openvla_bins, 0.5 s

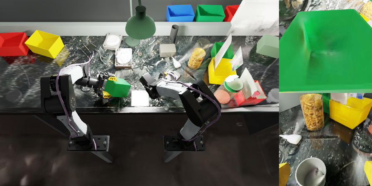R 198 -65 912, 72 -38 58, 64 68 -36, 94. L -144 -32 901, 88 20 43, 34 -89 -29, 80. Camera 890, 0 -48 -88

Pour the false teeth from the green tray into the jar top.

128 128 128 128 128 128 254 128 128 128 128 128 128 106
